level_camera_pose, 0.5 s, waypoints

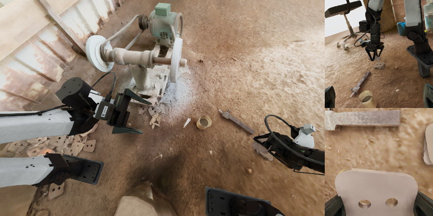R 381 467 29, -8 93 35, 72 30 -63, 69. L -84 281 99, 95 0 -31, -30 25 -92, 90. Camera 601, -8 91 41, 100 9 0
R595617257492593535572530437069 L479570275595500469470525408090

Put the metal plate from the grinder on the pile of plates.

R615630250502600504577502436050
